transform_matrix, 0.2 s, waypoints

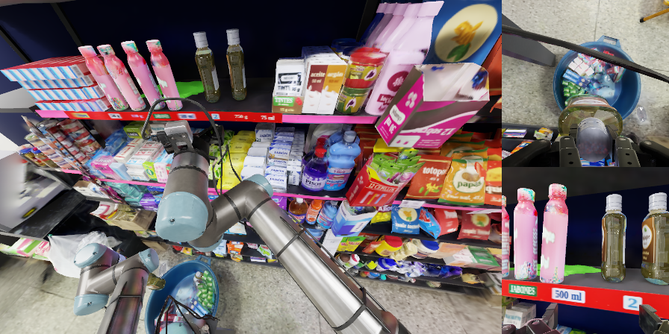R 472 222 1539, 95 30 0, 30 -95 0, 87. L 167 583 922, 0 0 -100, -8 100 0, 34. Camera 80 -16 1773, 69 16 -70, 15 -99 -8
right matrix: 0.001 0.301 0.954 0.472 0.001 -0.954 0.301 0.222 1.000 0.000 -0.001 1.539; gripper: 0.087
left matrix: -0.997 -0.077 -0.003 0.167 -0.077 0.997 -0.001 0.583 0.003 -0.001 -1.000 0.922; gripper: 0.034

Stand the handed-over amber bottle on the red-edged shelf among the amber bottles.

right matrix: 0.001 0.335 0.942 0.412 0.001 -0.942 0.335 0.245 1.000 0.000 -0.001 1.507; gripper: 0.088
left matrix: -0.997 -0.077 -0.002 0.167 -0.077 0.997 -0.001 0.583 0.003 -0.001 -1.000 0.922; gripper: 0.000
